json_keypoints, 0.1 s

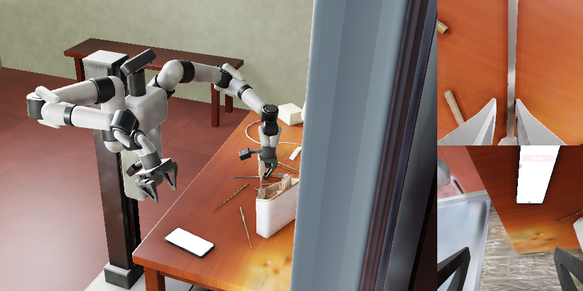R 319 -334 208, 42 -7 -91, 18 98 0, 80. L 464 182 12, -5 -3 -100, -42 91 0, 19. Base. Camera 1037 -1513 1133, -36 80 -49, 91 41 0
{"right": {"points": [269.4, -325.5, 317.2, 310.2, -383.6, 208.2, 328.5, -285.1, 208.6]}, "left": {"points": [470.3, 185.7, 131.9, 455.7, 200.0, 12.0, 472.2, 164.5, 12.2]}, "base": [0.0, 0.0, 0.000]}

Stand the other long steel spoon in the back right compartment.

{"right": {"points": [269.4, -325.5, 317.2, 310.2, -383.8, 208.3, 328.6, -285.1, 208.6]}, "left": {"points": [470.3, 185.7, 131.9, 455.8, 199.6, 12.0, 472.0, 164.9, 12.2]}}
